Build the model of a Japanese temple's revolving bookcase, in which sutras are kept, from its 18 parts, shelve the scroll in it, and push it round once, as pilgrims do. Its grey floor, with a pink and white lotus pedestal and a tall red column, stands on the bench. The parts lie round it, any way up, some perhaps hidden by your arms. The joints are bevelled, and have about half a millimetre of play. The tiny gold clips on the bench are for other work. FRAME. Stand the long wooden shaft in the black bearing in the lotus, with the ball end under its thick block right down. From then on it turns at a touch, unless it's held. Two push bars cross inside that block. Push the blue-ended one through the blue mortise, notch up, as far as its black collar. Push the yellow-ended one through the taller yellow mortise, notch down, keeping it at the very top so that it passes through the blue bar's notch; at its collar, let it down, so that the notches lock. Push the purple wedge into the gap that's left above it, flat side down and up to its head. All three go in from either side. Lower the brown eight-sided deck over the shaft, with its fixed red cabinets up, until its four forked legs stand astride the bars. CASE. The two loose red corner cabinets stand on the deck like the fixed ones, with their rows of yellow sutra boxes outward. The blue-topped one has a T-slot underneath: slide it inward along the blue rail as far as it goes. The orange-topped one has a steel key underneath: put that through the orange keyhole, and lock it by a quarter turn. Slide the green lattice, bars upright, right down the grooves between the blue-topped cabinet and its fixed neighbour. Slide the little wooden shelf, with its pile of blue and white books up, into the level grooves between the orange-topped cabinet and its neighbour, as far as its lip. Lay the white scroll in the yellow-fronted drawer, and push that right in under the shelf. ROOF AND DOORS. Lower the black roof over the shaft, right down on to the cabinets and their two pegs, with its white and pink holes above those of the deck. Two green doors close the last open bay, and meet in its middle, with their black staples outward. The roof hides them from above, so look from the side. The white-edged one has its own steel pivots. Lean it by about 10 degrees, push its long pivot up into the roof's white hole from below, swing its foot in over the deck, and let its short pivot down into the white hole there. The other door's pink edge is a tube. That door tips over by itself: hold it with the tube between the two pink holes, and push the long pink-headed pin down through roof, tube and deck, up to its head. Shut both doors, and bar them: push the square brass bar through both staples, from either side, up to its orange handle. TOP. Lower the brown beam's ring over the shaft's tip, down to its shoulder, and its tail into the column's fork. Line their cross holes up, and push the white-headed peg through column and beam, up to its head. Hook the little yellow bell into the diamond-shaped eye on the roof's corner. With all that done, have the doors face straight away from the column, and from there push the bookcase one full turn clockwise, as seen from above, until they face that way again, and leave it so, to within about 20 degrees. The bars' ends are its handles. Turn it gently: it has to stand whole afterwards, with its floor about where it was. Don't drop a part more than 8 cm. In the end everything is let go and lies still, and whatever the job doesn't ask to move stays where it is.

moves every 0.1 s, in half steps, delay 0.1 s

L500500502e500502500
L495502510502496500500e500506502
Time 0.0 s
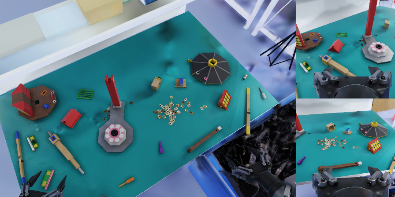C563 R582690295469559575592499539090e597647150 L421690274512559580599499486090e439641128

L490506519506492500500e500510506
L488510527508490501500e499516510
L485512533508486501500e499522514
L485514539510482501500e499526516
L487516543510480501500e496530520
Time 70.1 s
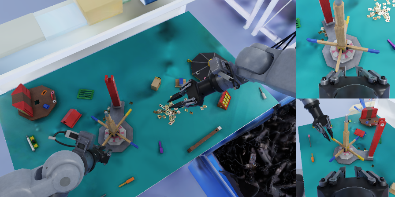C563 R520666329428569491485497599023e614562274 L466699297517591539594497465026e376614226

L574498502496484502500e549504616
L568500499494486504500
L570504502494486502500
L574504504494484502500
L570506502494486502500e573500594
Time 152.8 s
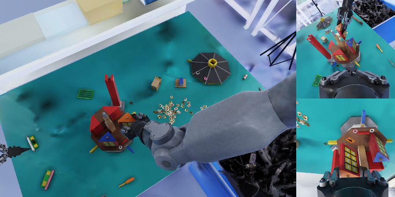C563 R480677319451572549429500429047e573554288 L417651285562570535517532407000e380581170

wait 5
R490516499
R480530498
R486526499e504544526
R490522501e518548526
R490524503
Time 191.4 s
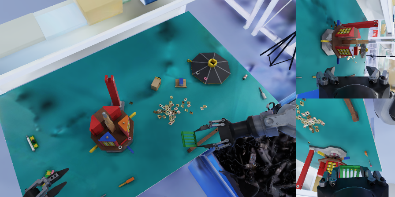C563 R543678301419558495516515402051e642578244 L443665269558549565531413537081e395566154

L552518524519522512460
L549512518516518505460
L545508520515518507467
L554514524521524512478
L564510529527526514489
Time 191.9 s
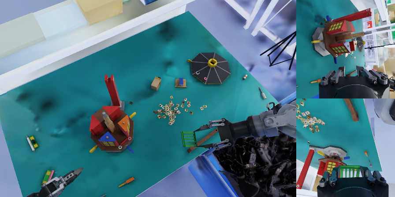C563 R543678301419558496516515402051e642578243 L453668274564545562543412519026e387574161

L560508529527526514500
L560504527527526514500
L558502527527524514500
L554500524527524514500
L552498524529524514500
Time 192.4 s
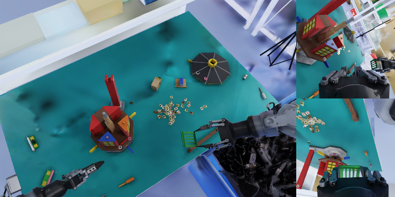C563 R543678301419558496516515402051e642578243 L468669280572539557555418487019e378586173

L550496526529522514500
L550494524529522514500
L548492522531522515500
L546492522531522515500
L544492522531522515500
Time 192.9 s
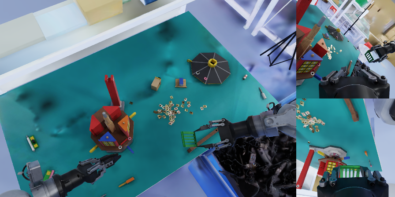C563 R543678301419558496516515402051e642578243 L481668285578535551559433455019e374595185

L542490521531522515500
L541488519531520515500
L541488517531520515500
L541488515531520515500
L541488517533520513500
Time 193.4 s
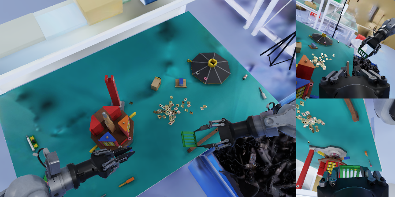C563 R543678301419558496516515402051e642578243 L491666289583532545555457428019e372603196

L539486515533520513500
L537488513531520513500
L535488511533520513500
L535488511533520511500
L533488509531520511500
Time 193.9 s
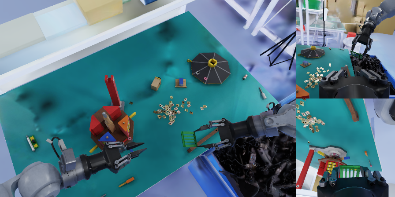C563 R543678301419558496516515402051e642578243 L501663292587530538543487411019e372609206

L533488509531520513500
L532488507533520513500
L532490505533522511500
L530492504533522511500
L528492506533522511500
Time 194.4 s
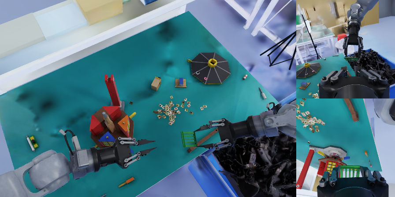C563 R543678301419558496516515402051e642578243 L509661292591529530526517405019e373613215

L528492504531522511500e510522531
L526494504531520511500e510522531
L526496504531520509500
L524498502531522511500
L522498504531522511500
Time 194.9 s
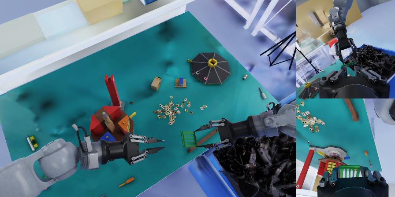C563 R543678301419558496516515402051e642578243 L516660292593531520504545411019e375617223

L518496503529520508500
L512498505520512506500
L510500505518512505500
L512500503519514508500
L512500505519514508500
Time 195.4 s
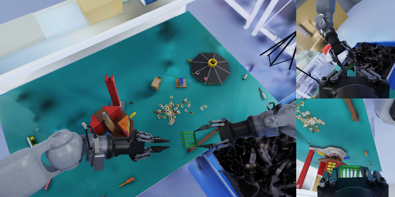C563 R543678301419558496516515402051e642578243 L520660292593534513488563423019e377618229

L512500503523516508500
L510502505525518508500
L508500505520514506500
L504500506510506503500
hold
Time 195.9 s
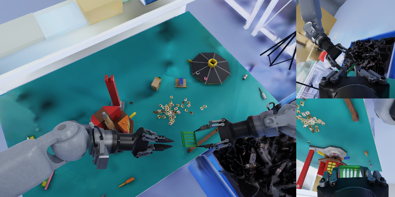C563 R543678301419558496516515402051e642578243 L522660293593537507475574437019e379619234

hold
hold
L506502504514510505500
L510504505525520508500
L509504509529524510500
L507508511529524510500
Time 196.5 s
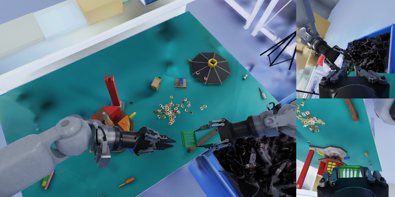C563 R543678301419558496516515402051e642578243 L523661293591541503466580450019e381619238

L507506515529522510500
L505508514529522510500
L503506516529522510500
L501506516525520510500
L501504514517514507500
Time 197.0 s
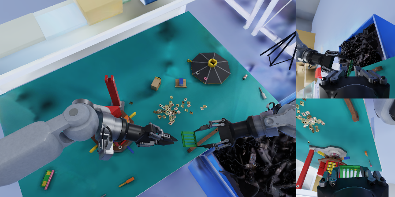C563 R543678301419558496516515402051e642578243 L524663295587549496451585480019e385619246

L501502514514512505500
L499504512514512505500
L499504514516512505500
L501502514516512505500
L503498510508506503500
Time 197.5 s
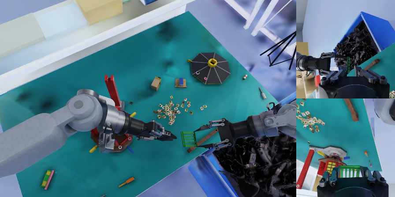C563 R543678301419558496516515402051e642578243 L524665298583555493445583498019e387619250

L502496506
hold
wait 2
L518508499500500506500
L532514497499500512500
L531508492499502510500
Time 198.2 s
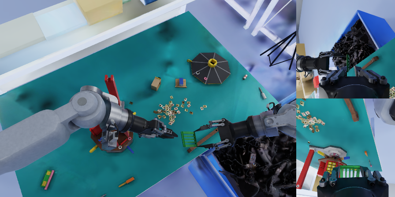C563 R543678301419558496516515402051e642578243 L526666299581558493442581501019e389618253

L523508494502502506500
L520512498
L520514496500502504500
L516512495e513490519
L512508497
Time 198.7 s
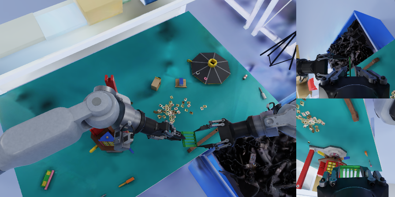C563 R543678301419558496516515402051e642578243 L532668298578562492438578502019e394618259

L510508499
L510508499
L510508499
L508508499
L506506498
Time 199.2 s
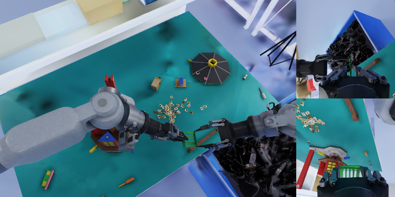C563 R543678301419558496516515402051e642578243 L534670298578563492437578502019e395617261

L506504498
L504504498500500502481e504492506
L502504498500500502481e502492504
L502500500500500500489
hold
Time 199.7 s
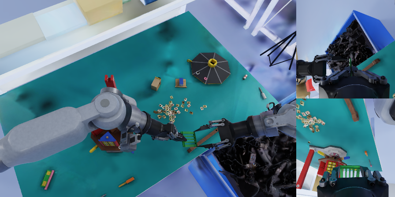C563 R543678301419558496516515402051e642578243 L535670298577563492437577502003e396617262

hold
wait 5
R500500500500500500514
R500500500500500500510
R500500500500500500508
hold
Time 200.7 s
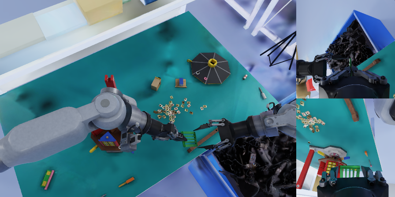C563 R543678301419558496516515402059e642578243 L535670298577563492437578501003e396617262

hold
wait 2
R516488501
R532476503
R557460511
R573448512
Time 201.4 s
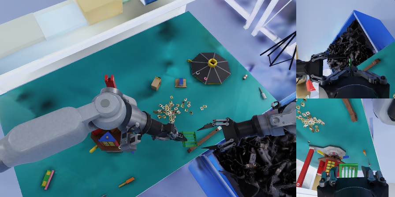C563 R548675300419558494517514402060e643578240 L535670298577563492437578501003e396617262

R549464514e513514457
R519488510e510520479
hold
hold
hold
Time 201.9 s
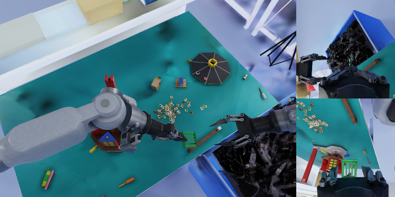C563 R555669302418558496516515402060e645579232 L535670298577563492437578501003e396616262

hold
L470494502493494511498
L439490505488490523498
L453484510493492515498
L455484506493492515498
L440486499486488521498
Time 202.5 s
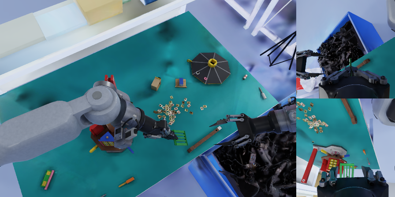C563 R555669302419558496516515402060e645579232 L526669299570571491428569493003e394610260

L449480506493490515498
L450482502491490515498
L438482493486488519498
L446480500491490517498
L446478496491490515498
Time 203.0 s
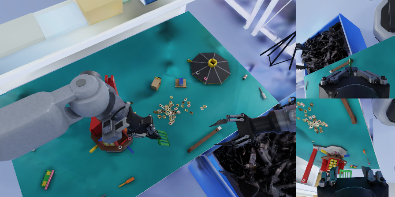C563 R555669302419558496516515402060e645579232 L511666298558581489419555478003e391602257

L439476491487488517498
L444478496489488515498
L446478498489486515498
L438478493485484517498
L446478498489486513498
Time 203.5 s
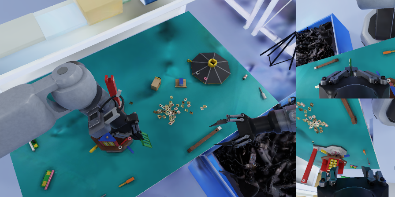C563 R555669302419558496516515402060e645579232 L497661295547587484415539464003e388595254

L444480500489486513498
L434478497487484515498
L444480502489484511498e492456477
L443488510491484511498e494452477
L433494515491480515498
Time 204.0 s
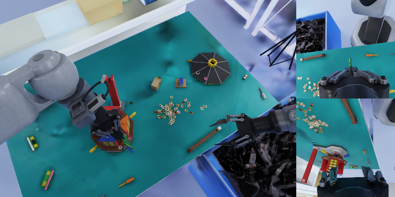C563 R555669302419558496516515402060e645579232 L482657294539590480417525450003e385589249

L439494515491482513498
L442500519493484511498
L438508527495482514498e503462488
L435512531497482516498e505454488
L439514531499484514498
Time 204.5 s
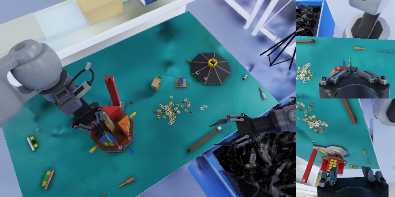C563 R555669302419558496516515402060e645579232 L466658299530593479423511437003e385583246

L445518530501488512498
L454518526501490510498e508472499
L464514521499490508498e512464501
L477506514500494506498
L491512507
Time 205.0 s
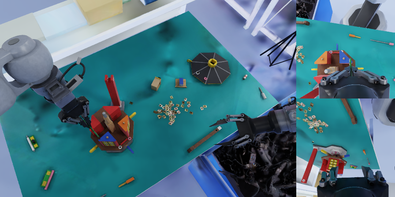C563 R555669302419558496516515402060e645579232 L455662305523595481429503430003e386576245

L502518502
L502522500e512474503
L502514498e516464503
L498508500
L500508500
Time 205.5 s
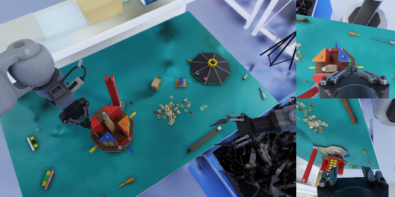C563 R555669302419558496516515402060e645579232 L454666306523596481429503429003e388572246

L502510500
L504512500e512478503
L504512500e514474505
L500508500
hold
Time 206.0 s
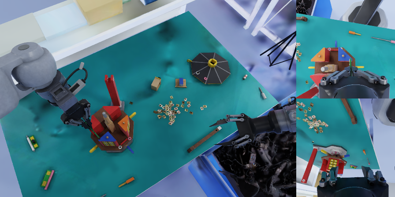C563 R555669302419558496516515402060e645579232 L454669306523596481429503429003e390569247

hold
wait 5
L500502500502502504498
L500506498502502506498
L500510498
L498514500e511484507
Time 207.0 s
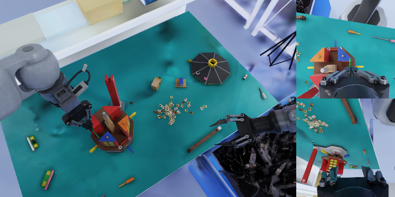C563 R555669302419558496516515402060e645579232 L454670305521596482429502430003e391568247

L498516500e513484507
L496516498
L498522498
L500528500
L500534498
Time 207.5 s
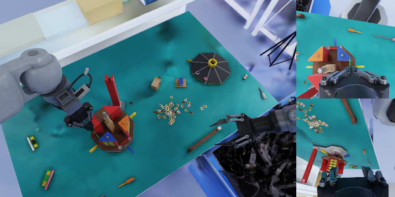C563 R555669302419558496516515402060e645579232 L454674306520596482429502430003e392567249

L500534498
L498536500
L498536500
L498534500
L498530500
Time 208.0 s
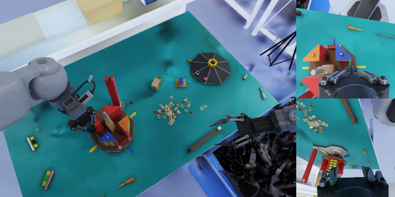C563 R555669302419558496516515402060e645579232 L455682305520596482428502430003e393570251

L498524500
L498520500
L498516502
L498516502
L498514500
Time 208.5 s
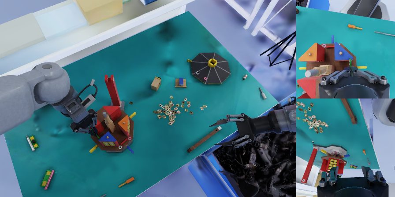C563 R555669302419558496516515402060e645579232 L455687305520596482428502430003e393572253

L498514500
L498514500
L498512500
L498506502
L498502502
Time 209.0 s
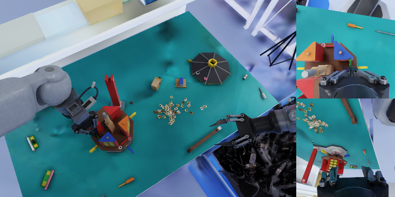C563 R555669302419558496516515402060e645579232 L455689305520596482428502430003e393573254

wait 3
L498502500500500502514
L498502500500500500507
L500502500500500500505
hold
hold
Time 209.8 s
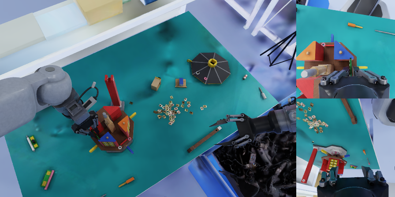C563 R555669302419558496516515402060e645579232 L455690305520596482428502430010e394573254

hold
L498488502
L496476504
L489448511
L485426517
L491448515
L497480508
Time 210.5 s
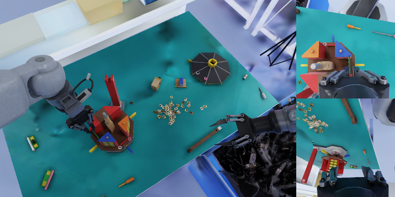C563 R555669302419558496516515402060e645580232 L452680307520596482429501430010e393570251

hold
hold
R490528503496512502460 L478492498501492492500
R477556506492524505460 L458486497501482482500
R476556494489520507460 L456486500501480484500
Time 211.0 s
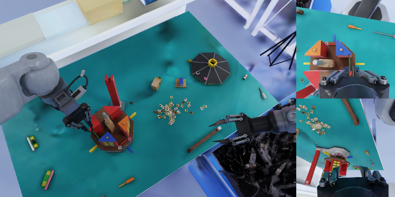C563 R554672304418557500510514401041e646582231 L450678307524596483431505428010e391570248

R471552492492518505469 L462486503503482484500
R462556499492520505480 L462484501503484484500
R452560492489518507493e518676431 L454486502503480482500
R468532497496512506500 L472490502501488490500
R457518505499510508500 L470490502501488490500
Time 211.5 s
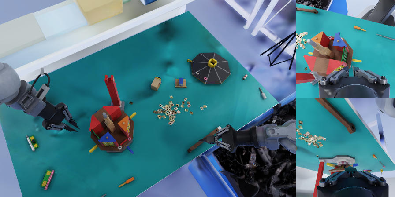C563 R547688302417555509492505400000e649605225 L440675307540591490445515418010e381576234

R452532504498512504500e488596473 L466486501503484486500
R436544493493514507500 L452486502503480484500
R458524495496508504500 L472490500503488490500
R454520492496506504500 L472490502503488488500
R444526498498508502500 L466486501503484484500
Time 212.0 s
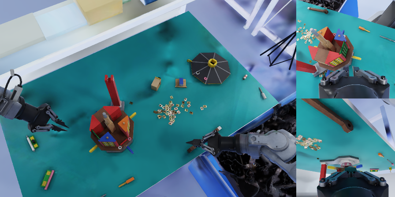C563 R537696303417553516482502402000e646626219 L432672307550586497457522413010e377581224

R429532488496508504500 L452486502501480484500
R452516492498504504500 L470490502501488490500
R450512492500504504500 L470490504503488490500
R440516497500506502500 L464486501503484486500
R421518486498504504500 L452486500503480484500
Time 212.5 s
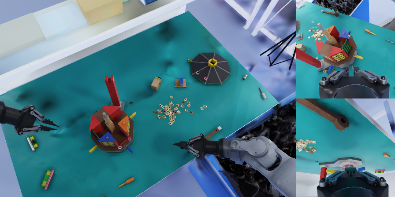C563 R525702302418553520476500403000e641639218 L424670307560580505471527408010e374586216

R448508492 L470492502501488490500
R448502492500502502500 L470490502501488488500
R438504495e478532518 L466486501503484486500
R423500486500502504500e476536522 L454490500503480486500
R449500490 L470490502501488490500
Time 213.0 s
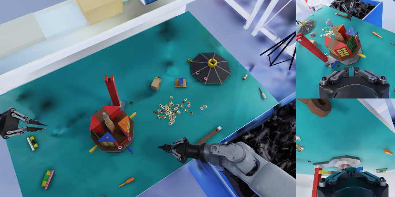C563 R510706301418552523473499404000e635650220 L415667307568572515487532406010e372591208

R457496491502500502500 L486496501500496496500
R460494495
R459492491e490510521
R466494495502500500500e498500526
R474496494
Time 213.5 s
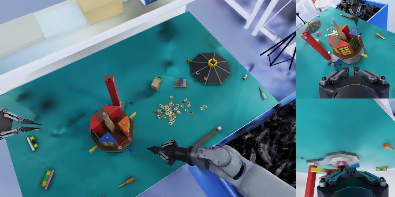C563 R500705299418552524472500404000e631655223 L412666307569570518492532406010e372592206

R478496494
R482494497
R484494499e501494516
R484496497502500502500e505492518
R486496495
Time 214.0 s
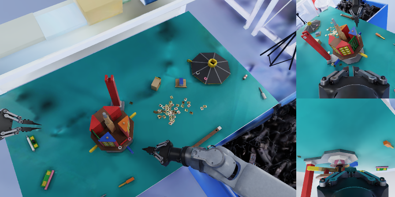C563 R495705299418552524472500404000e630656227 L412666307569570518492532406010e372592206

R486498495
R490496499
R492496497
R496498500e505492508
R496496500e505492508
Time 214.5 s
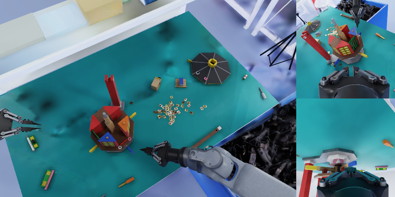C563 R494705298418551524472501404000e630656228 L412666307569570518492532406010e372592206

hold
hold
hold
R482510505
R465522509
R459528513
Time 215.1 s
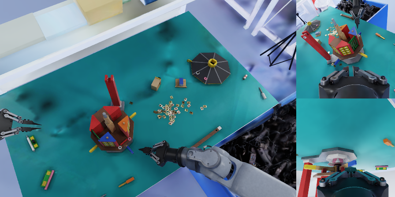C563 R491706298417551524472501404000e629657230 L412666307569570518492532406010e372592206

R461528515500502498500e471522536
R471518506e485506533
R483508493
R485504487
R483500485
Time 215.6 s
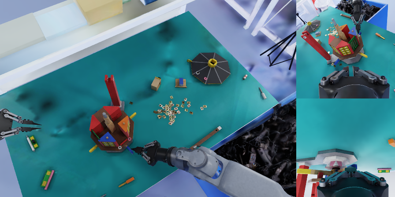C563 R484710300418552525471501404000e624661235 L412666307569570518492532406010e372592206

R476498478e495500514
R470500474e493502517
R464500473
R462498475
R463498481
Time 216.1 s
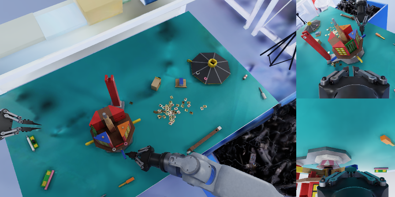C563 R477710294418552525471501404000e621663237 L412666307569570518492532406010e372592206

R467498483500502500500e484506523
R471500488e486502527
R471500488
R473500492
R478502496
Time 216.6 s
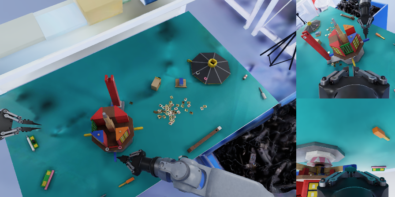C563 R470710291418552526470501404000e617666241 L412666307569570518492532406010e372592206

R484502499e492496525
R486502499e496492528
R488502499
R490504499
R498502500
